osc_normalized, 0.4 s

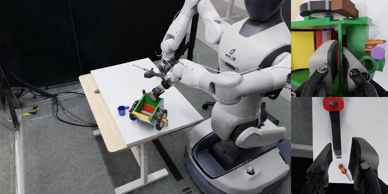R 192 -497 63, 4 -12 -99, 98 22 2, 23. L 429 -212 148, 57 -29 -77, -74 -60 -31, 4. Camera 880 695 971, -32 -71 -63, -91 41 0

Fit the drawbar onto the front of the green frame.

[-0.027, -0.027, -0.008, -0.032, -0.004, 0.022, 0.62, 0.009, 0.008, 0.000, 0.001, 0.001, 0.009, 1.00]
